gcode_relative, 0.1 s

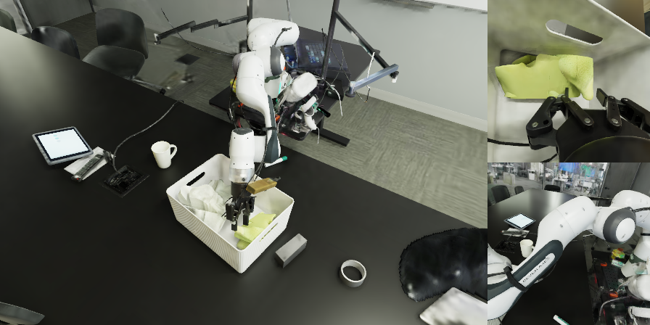R 802 419 95, 45 31 -84, 89 -7 45, 64. Camera 1337 848 1061, -57 -44 -69, -61 79 0

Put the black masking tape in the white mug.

G91 G1 X-7.0 Y-4.3 Z12.3 A-1.5 B0.5 C1.6 S64.5
